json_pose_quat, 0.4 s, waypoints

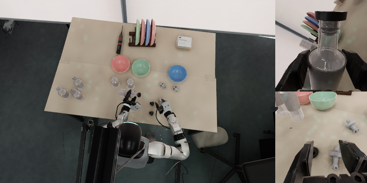R 308 -137 76, 74 56 -37, 56 -82 -10, 42. L 331 42 115, 97 -21 -11, -21 -52 -83, 53. Camera -32 -43 1367, 29 4 -96, 15 -99 0
{"right": {"position": [0.308, -0.137, 0.076], "rotation": [0.204, -0.798, -0.219, -0.522], "gripper": 0.042}, "left": {"position": [0.331, 0.042, 0.115], "rotation": [0.250, -0.617, 0.419, -0.618], "gripper": 0.053}}

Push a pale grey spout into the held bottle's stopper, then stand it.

{"right": {"position": [0.308, -0.151, 0.058], "rotation": [0.190, -0.803, -0.172, -0.538]}, "left": {"position": [0.331, 0.042, 0.113], "rotation": [0.296, -0.597, 0.385, -0.638], "gripper": 0.042}}
